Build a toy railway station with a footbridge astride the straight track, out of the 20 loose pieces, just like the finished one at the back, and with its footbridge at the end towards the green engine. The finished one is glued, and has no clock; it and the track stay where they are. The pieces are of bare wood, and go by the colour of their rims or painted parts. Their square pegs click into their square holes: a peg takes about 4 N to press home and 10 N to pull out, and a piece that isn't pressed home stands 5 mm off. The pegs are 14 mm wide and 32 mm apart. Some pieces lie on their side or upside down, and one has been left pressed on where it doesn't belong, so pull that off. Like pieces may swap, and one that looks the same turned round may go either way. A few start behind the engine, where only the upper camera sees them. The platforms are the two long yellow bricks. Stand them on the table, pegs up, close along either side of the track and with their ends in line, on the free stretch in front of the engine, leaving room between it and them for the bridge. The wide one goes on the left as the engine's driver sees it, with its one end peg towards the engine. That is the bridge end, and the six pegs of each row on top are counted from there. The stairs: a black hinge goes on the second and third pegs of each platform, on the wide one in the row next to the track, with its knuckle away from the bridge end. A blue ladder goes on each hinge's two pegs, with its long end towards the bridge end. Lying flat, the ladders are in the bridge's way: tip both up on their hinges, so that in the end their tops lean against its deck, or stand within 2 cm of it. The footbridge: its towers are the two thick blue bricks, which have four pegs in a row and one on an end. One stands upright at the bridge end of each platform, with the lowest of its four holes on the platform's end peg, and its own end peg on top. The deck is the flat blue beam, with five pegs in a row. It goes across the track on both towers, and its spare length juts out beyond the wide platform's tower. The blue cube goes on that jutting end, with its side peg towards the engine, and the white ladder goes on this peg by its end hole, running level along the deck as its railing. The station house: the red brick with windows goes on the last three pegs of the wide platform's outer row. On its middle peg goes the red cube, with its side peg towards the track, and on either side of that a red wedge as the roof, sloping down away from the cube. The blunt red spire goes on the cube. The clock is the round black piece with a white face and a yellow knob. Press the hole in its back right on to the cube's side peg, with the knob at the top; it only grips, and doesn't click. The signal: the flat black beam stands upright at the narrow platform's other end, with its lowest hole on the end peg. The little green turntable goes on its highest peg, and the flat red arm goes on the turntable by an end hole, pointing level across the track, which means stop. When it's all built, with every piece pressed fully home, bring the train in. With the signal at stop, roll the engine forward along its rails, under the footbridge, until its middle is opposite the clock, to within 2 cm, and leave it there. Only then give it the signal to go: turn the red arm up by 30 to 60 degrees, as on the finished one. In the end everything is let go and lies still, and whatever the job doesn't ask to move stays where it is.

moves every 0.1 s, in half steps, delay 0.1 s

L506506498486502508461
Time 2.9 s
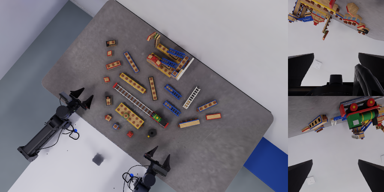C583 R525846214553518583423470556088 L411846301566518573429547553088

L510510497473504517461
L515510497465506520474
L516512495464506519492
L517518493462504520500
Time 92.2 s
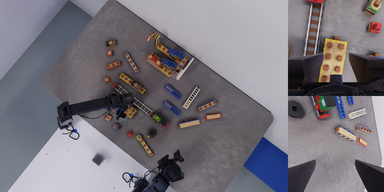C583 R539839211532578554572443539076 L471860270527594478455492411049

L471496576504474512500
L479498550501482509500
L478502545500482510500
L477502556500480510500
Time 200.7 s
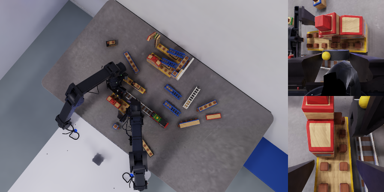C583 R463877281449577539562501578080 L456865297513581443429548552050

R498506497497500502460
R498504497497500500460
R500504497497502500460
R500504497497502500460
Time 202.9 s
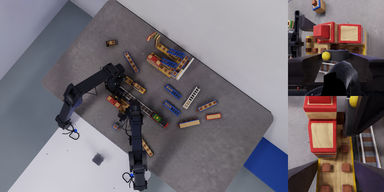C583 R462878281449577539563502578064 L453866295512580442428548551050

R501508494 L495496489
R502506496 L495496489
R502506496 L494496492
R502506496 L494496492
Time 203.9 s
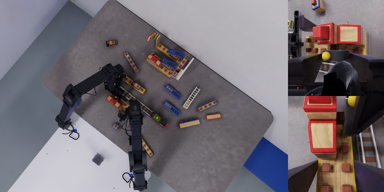C583 R462878281449577539563502578064 L453866295513581443429548552050

R502506496 L494496492
R502506496 L496500495
R502506496 L501502504
R502506496
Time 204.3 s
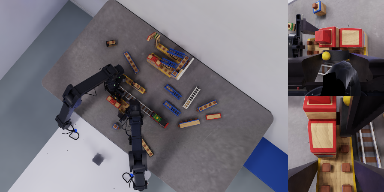C583 R462878281449577539562502578064 L452865293512580442429548552050

R502506496
R513512498498504497490 L491500491496500505490
R524520500497508492490 L482496479491502509490
R530516508500510490490 L473496470489500513490
R533512515503510488490 L470494465488498514490
R535512517503512488490 L472494468489502515490
R536512519503512488490 L472494468487506517490
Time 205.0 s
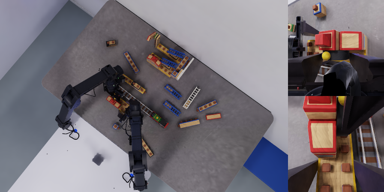C583 R462878281449577538562502578064 L451865292512580441429548551050

R537512517503512488490 L472494471486506518490
R537512517503512488490 L473492473482504520490
R537512517503512488490 L473494473484500519490
R537512517503512488490 L473494473486496518490
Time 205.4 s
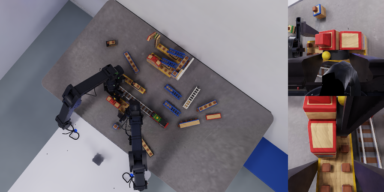C583 R462878281449577538562502579064 L451865292510580440429548552050

R529514509500510490490 L481496481491496511490
R524516502499508491490 L487496489495498506490
R522518499497508492490 L491498491498500504490
R517512503498506494490 L495498494
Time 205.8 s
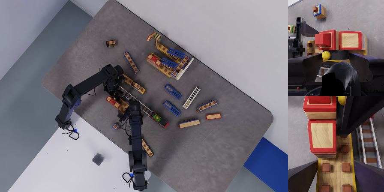C583 R462878281449577538562502579064 L451865292511580440429548551050

R512508503499506496490 L498498497500500503490
R510504503500504497490 L500500500500500500490
R507500503502502499490 L504500502
R502496503501502502490 L506500505500498497490
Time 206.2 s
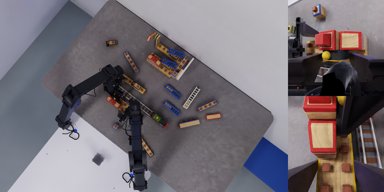C583 R462878281448577538562502579064 L451865292510580441429547552050

R502496503 L506500505
R502498503 L505500504
R502498503 L505500504
R502496503 L506500505
R502498503 L508500504
R502498503 L505500504
R502498503 L505500504
R502498503 L505500504
R502498503 L507500503
R502498503 L506500501
L504500502
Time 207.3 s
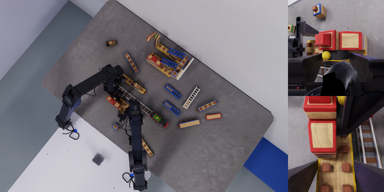C583 R462878281448577538562503578064 L451865292511580441429548551050

L503500500
L503500500
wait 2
R500498500502500499518 L503500500502500499514
R500498500502500499518 L503500500502500499514
R500498500502498499516 L502500499500500500513
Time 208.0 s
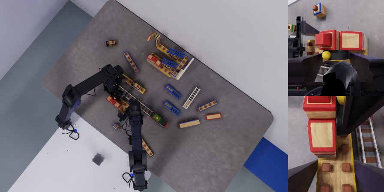C583 R462879281450577538563503577072 L452865292512580441429548551056

R492486506507494503500 L494502499
R490484507507494503500 L493502500
R493486507506496501500 L496502501
R496488505 L496502501
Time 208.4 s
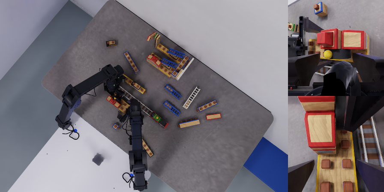C583 R463879280450578538563504577081 L452865292512580441429549551063

R497492502 L496500501
R500492500 L494496502
R507476493 L489476513
R517458485 L484458526
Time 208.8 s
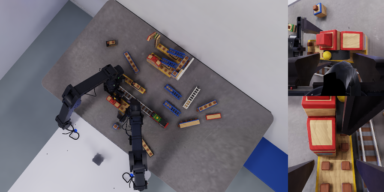C583 R462877281449577538563502578081 L451864292511580441429548551063

R539450465500502497500 L481446546506500488500
R557452446501502494500 L477446554512500476500
R563464440501502492500 L480462564517498473486
R558474443506502491500 L485478571517496473486
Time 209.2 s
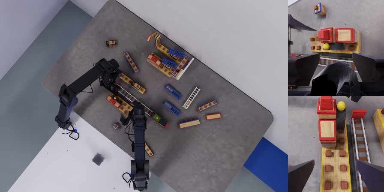C583 R470867275451577541563499577081 L448856301518582445432551553061

R554482446506502491500 L488492573514494472491
R556482447507504490500 L488496575517496473500
R558480448507506490500 L488494578520496473500
R558482448508506487500 L488496578520498473500
